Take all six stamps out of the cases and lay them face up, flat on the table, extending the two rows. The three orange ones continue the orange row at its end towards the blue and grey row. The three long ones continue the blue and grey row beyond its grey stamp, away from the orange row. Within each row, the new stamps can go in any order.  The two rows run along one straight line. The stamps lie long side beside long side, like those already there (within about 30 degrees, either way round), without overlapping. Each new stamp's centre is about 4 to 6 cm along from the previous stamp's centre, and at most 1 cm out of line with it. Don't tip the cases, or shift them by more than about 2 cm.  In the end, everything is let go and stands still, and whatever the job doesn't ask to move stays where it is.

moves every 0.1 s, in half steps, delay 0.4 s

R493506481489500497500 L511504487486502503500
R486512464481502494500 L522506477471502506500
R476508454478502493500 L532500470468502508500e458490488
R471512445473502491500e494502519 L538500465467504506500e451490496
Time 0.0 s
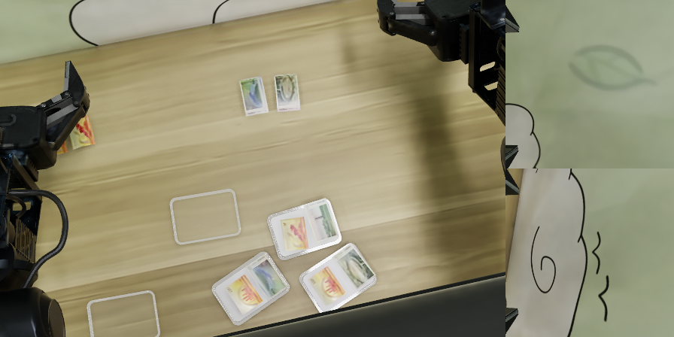C580 R547688342472557577594501533107e582656221 L436689318495525597600499505107e450655182

R471510443470502491500e487502531 L543502462465508507500
R476508449469500489500 L543498466467504506500
R471508448467502492500 L543496469468504508500
R466508448467502492500 L543498469467504506500e496510549
R488516438459504485500e538486577 L543496469467504506500e504512561
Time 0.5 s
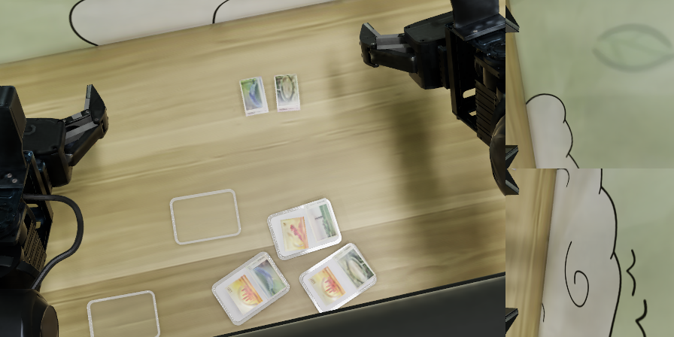C580 R544693330479574563595501530107e580656224 L443692310495552586600504503107e445653181

R487518423451504483500e524486577 L536496470466504509500
R487516414445504481500e575468592 L542496472465504507500
R485516406440504479500e634434624 L543496473466504504500
R494524397437506474500e649412639 L527504461458504510500e434486599
R515540386433506467500e629400640 L531502450447504511500e375456614
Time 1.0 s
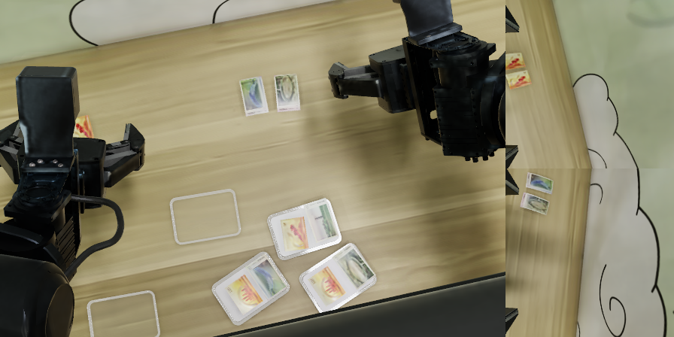C580 R536697318484588545596502529107e581655234 L452695299493578563599511498107e444655191

R532550389440506463500e592410617 L535500441441506512500e296396650
R533544415459504469500e549434581 L526504428434502516500e275346684
R515518468487498484500 L485518420435496522500e315356656
R500502496 L450536409432490533500e362358643
L443536424441490535500e416380620
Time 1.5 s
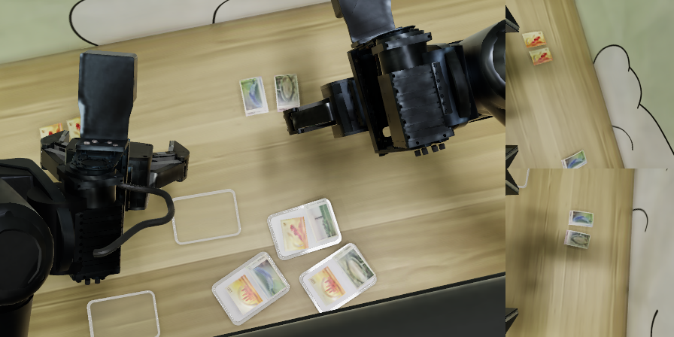C580 R526699300490599512596507526107e597646253 L466695295496587549599510491107e437653206

Re513474525 L466520457461498525500e464414591
Re517468532 L485504492489502513500
R507498505 L503500496494502505500
L511502487490502503500e504480529
L512502492490502503500
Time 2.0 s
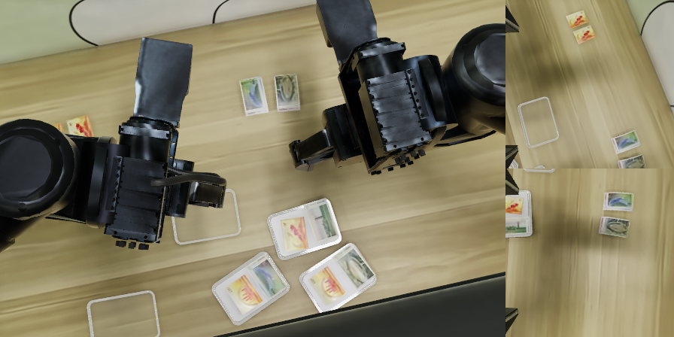C580 R529703293500600500597500525107e602638262 L472697281489599512598513485107e411632233

Re513468529 L508502494492500502500
Re515464533 L508502494492500502500
R507498505 L507502492492500502500e504476529
L506500495493500504500e505472531
hold
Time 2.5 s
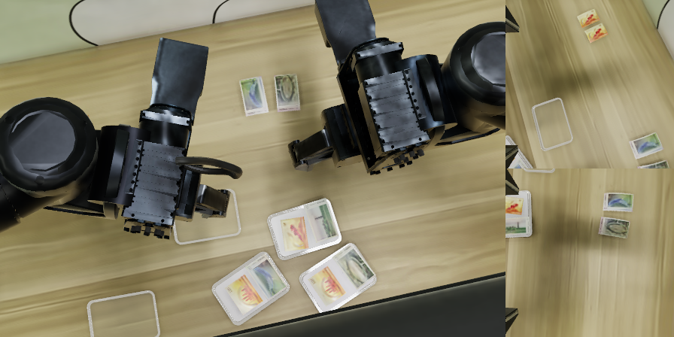C580 R529703293500600500597500525107e604635265 L473698278485599502597516482107e411626242

Re506482515
Re506484515
hold
hold
hold
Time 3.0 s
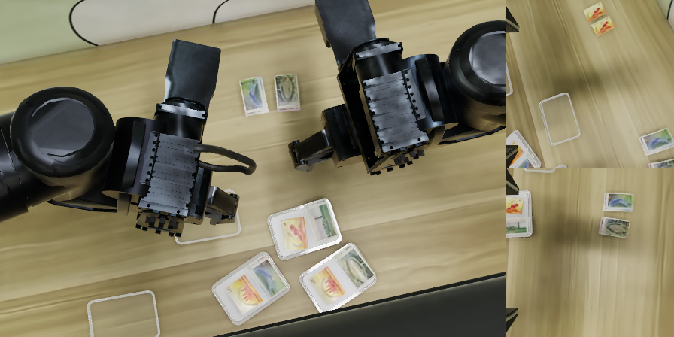C580 R529703293500600500597500525107e605632269 L475698277483599497597516481107e412623247

hold
hold
hold
hold
L500516482499504498460
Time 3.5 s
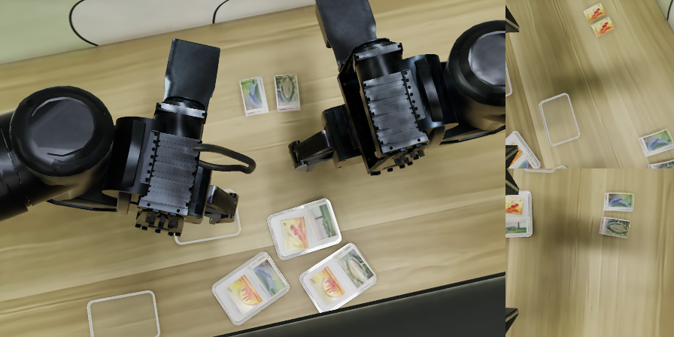C580 R529703293500600500597500525107e606630270 L474698277483598497597516482107e412622247

L499530467499506498460
L505542448498512496460
L514546443497518495471e499496503
L525548444497524495484e510496515
L530542458500528496493
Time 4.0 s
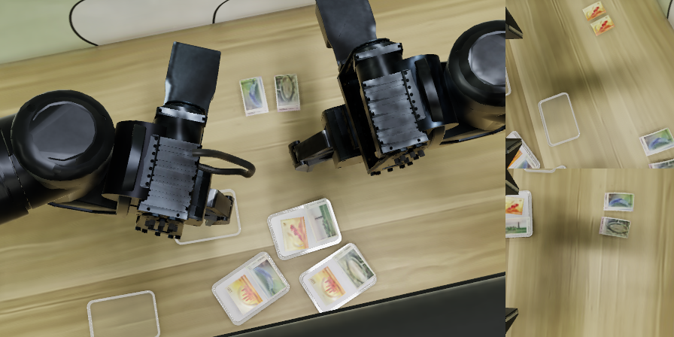C580 R529703293500600500597500525107e606630270 L474700276483599497597516480088e412623246

L542538460497530495500
L544538464496532493500
L539530471498534492500
L529522478496534493500
L526516484496534493500e525496523
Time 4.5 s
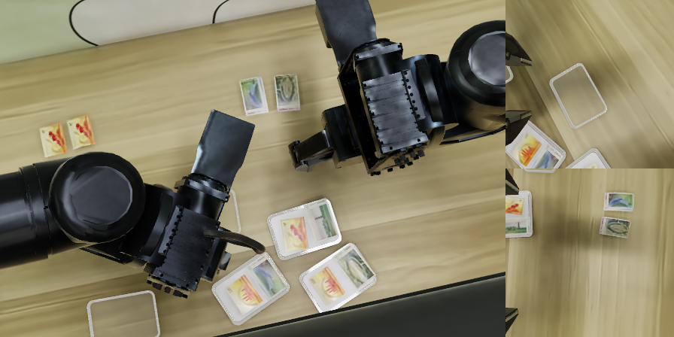C580 R529703293500600500597500525107e606630270 L480711264488599500592511462050e414624247

L523512493499532494500
L519510493499530494500
L519510493499528494500
L519510493500524496500
L519510493500520496500
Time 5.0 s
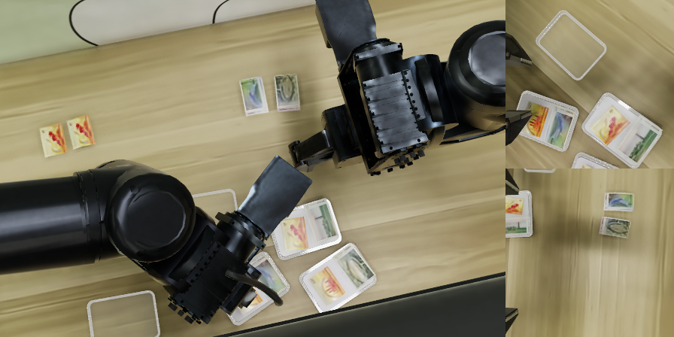C580 R529703293500600500597500525107e606630270 L489718258495600500577504436050e422627251

L511506494499510498500
L507504496500506500500
L509506495499506498500
L508504494
L506504495
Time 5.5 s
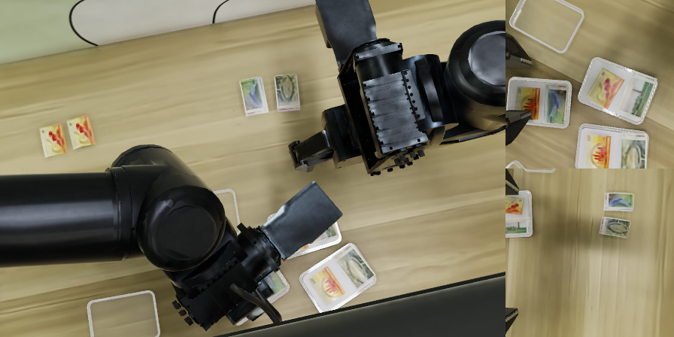C580 R529703293500600500597500525107e606630270 L494720256500600500562500421050e427627254

L510506493
L512506494
L512506494
L506504495
L502502495
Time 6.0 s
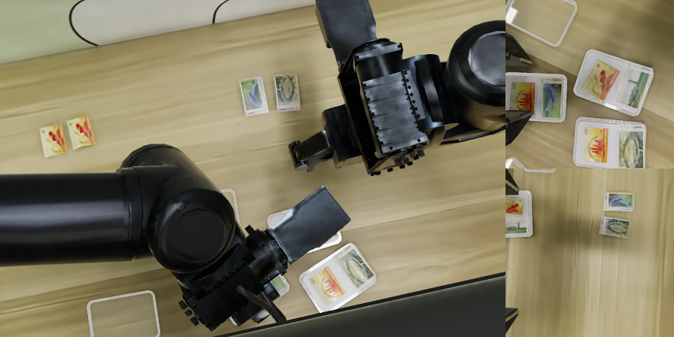C580 R529703293500600500597500525107e606630270 L496721256500600500560500420050e429627255

hold
hold
L495508491500502500500
L493514486500504500500
L490514480
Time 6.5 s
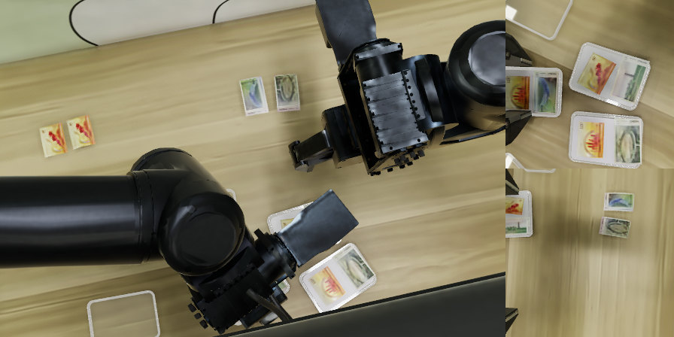C580 R529703293500600500597500525107e606630270 L498722255500600500559500420050e430628255

L490514480500504500500
L493516486
L498516492
L498516492
L498518492
L498514492498500501478
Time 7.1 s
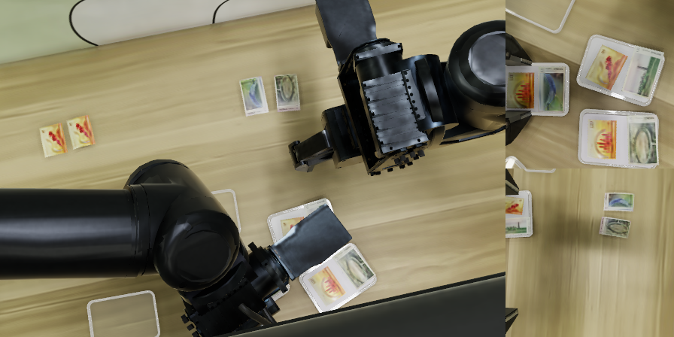C580 R529703293500600500597500525107e606630270 L496725253500600501557501418050e429629254

L500500500500500500478
L500500500500500500485
L500502500500500500494
hold
L498474501
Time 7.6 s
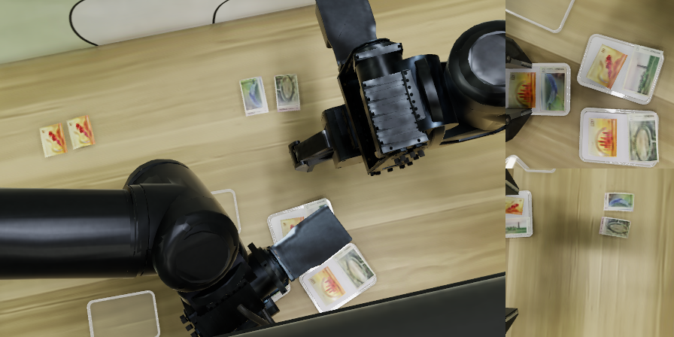C580 R529703293500600500597500525107e606630270 L496724253500600501557500418039e429629254

L498446501
L501458506
L501486506
hold
hold
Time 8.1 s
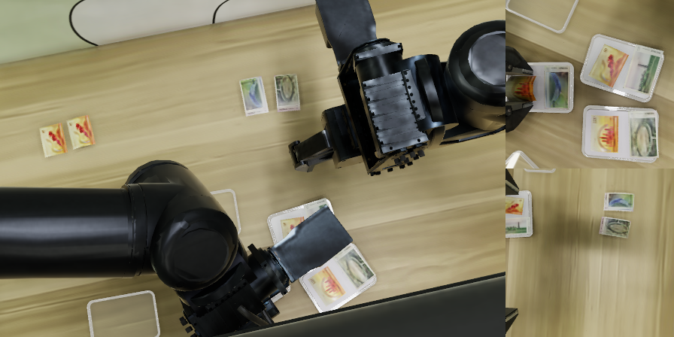C580 R529703293500600500597500525107e606630270 L496721252500600500557500418029e428628254

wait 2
L483498515
L466498526500504500500
L452500543501506502500
Re504482516 L448498547500508500500
Re504478521 L444498554503510501500
R503498505 L444498554501512502500
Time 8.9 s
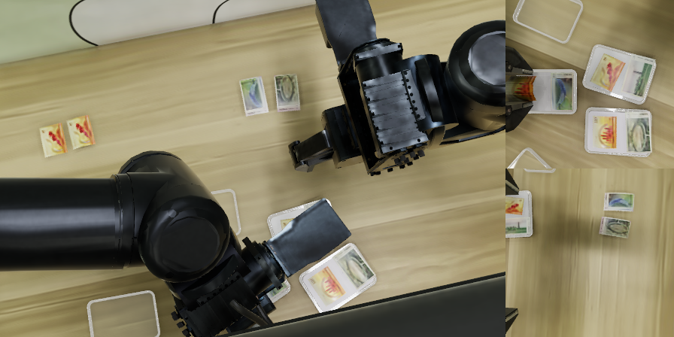C580 R529703293500600500597500525107e606630271 L494717254501600500556500417029e426625255

L450498551500514500500
L447500554501516502500
Re502480517 L449500553501516502500
Re503476519 L452500554501516502500
R504498503 L452498559501516502500
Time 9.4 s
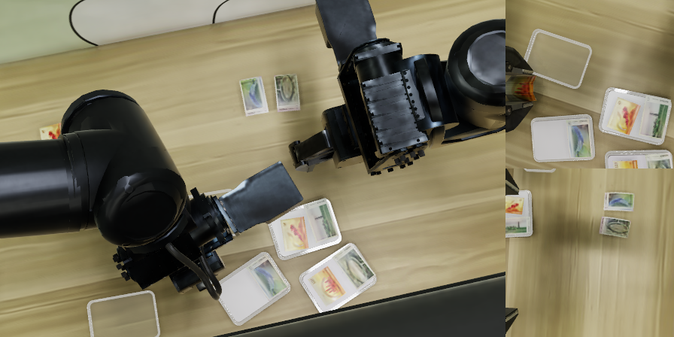C580 R529703293500600500597500525107e606627273 L481717266501600500547500412029e420618257

L454498560501516502500
R489508483498498501460 L455500561501514502500e498474510
R479516468498496501460 L460500561501514502500e500480509
R466522452500492500460e479506511 L464502561501512502500
R463524445500488500460e472506512 L465502563501510502500
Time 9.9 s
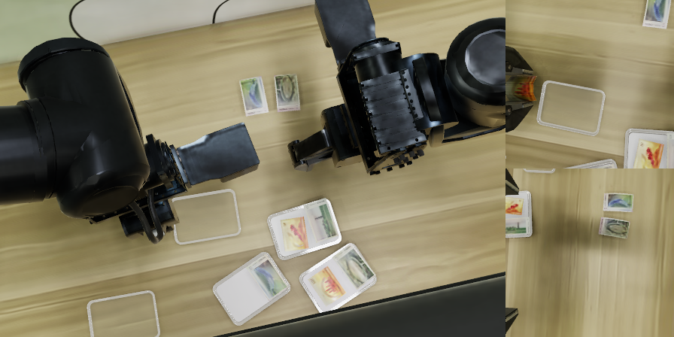C580 R529703293500600500597500525107e606625274 L469717280501600500533500405029e417609260

R461522446498482501472 L470508563501506502500
R462524448498482501485 L472514564499504503500
R463526445500480500500 L481522550
R463526442498480501500 L484526540
R463526442497480499500 L490530519
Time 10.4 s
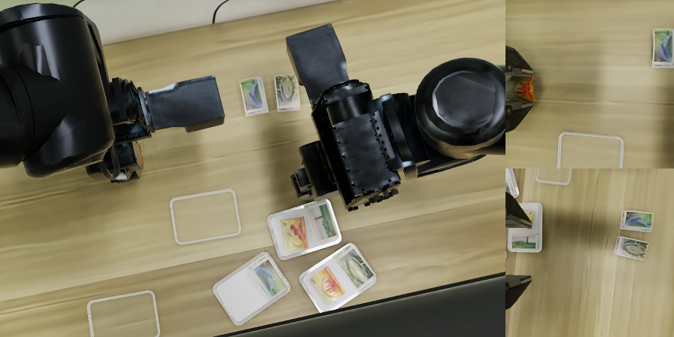C580 R523707284500600500595500531047e602628275 L460718296501600500522500402029e418603263

R464526444497480499500e455508512 L496530509
R466524448498484501500e456506511 L498520501500500500521
R474520462502488499500 L501512497500500500521e499514494
R479516468502490499500 L501506497500500500513
R483514471500494500500 L502492495
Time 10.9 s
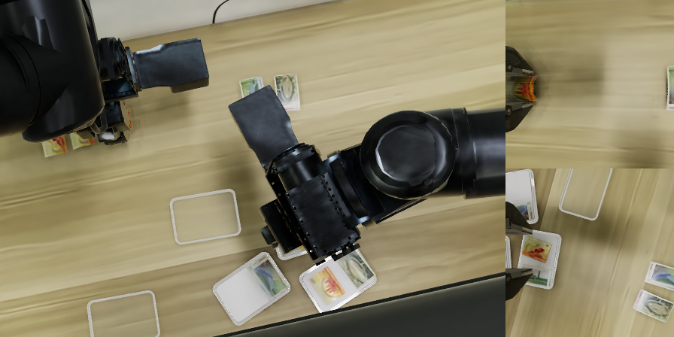C580 R513713271500600499588500547038e593633275 L456723307500600500521500402029e423605265

R488512477 L499482498
R491510482e483494511 L501478502
R493510486e484490513 L500480500
R495508491502496499500 L500484500
R495506491 L500486500
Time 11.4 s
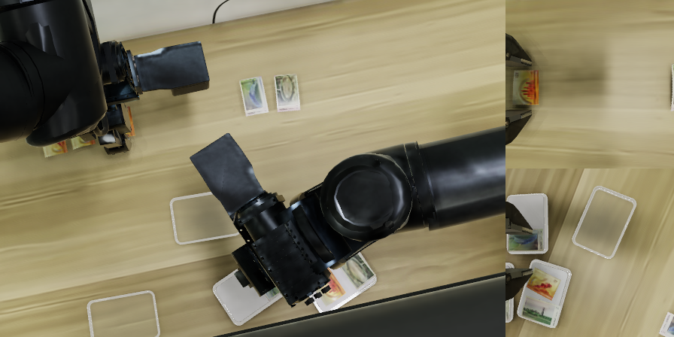C580 R507716263499600500584500554038e585635275 L456724307500600500520500402049e423607264

R494506489 L502484499
R496508488 L502484499
R501508493e491492509 L501490502
R503504496e495490512
R504502503
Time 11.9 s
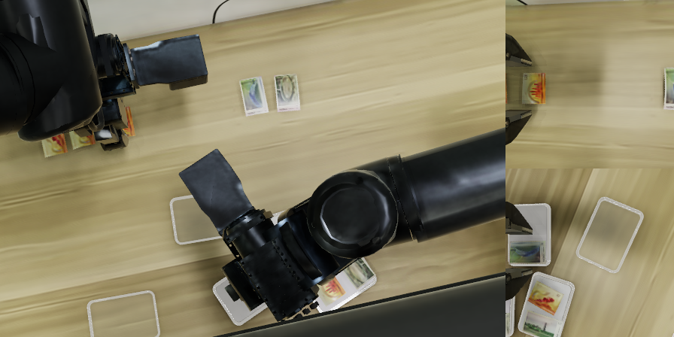C580 R504718259500600500583500555038e582636276 L456719307500600501520501402049e422604265

hold
hold
hold
hold
hold
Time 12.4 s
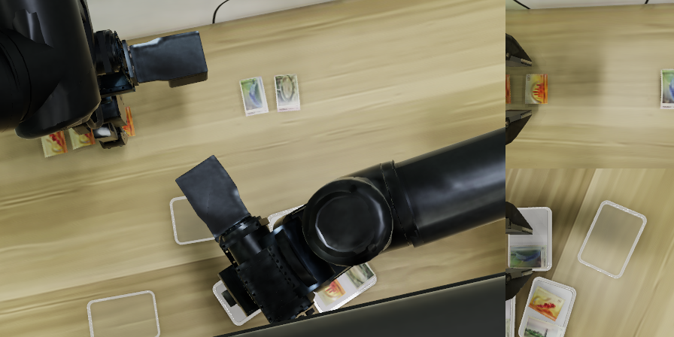C580 R503719258500600500583500555038e581635277 L456717307500600501520501402049e421603265

hold
hold
R507512501500496500500
R513524503
R512526505
